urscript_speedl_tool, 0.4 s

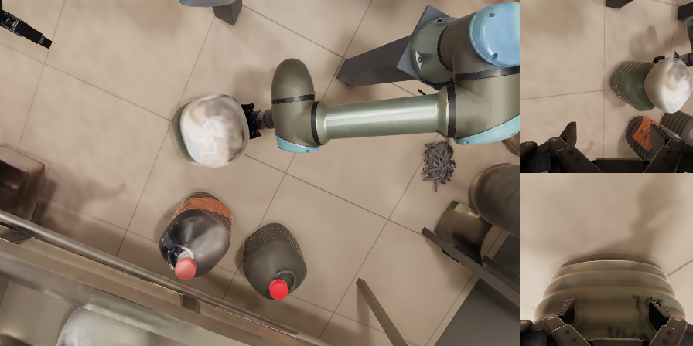R -18 1413 -98, -55 83 -13, 23 0 -97, 87. L -523 894 150, 29 89 -34, 83 -42 -38, 87. Camera 1531, 4 97 -22, 100 -5 0

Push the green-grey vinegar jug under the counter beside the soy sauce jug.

speedl(in_tool([-0.035, -0.004, -0.002, -0.03, -0.04, -0.03]), a=5) # right
rq_move(0) # right
speedl(in_tool([0.000, 0.000, 0.000, 0.00, 0.00, 0.00]), a=5) # left
rq_move(2) # left
